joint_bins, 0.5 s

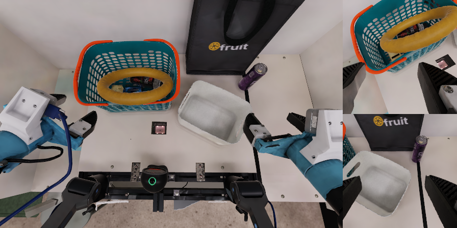R joints 0 41 -67 1 70 1, 206 -280 318, 76 3 -65, 4 -100 -1, 94. L joints -13 51 -71 -3 70 22, 235 233 309, 69 -19 -70, -45 -87 -21, 77. Camera 110 -25 692, 27 1 -96, 1 -100 0

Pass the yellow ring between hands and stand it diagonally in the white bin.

128 128 128 128 128 128 255 101 153 117 125 125 178 207
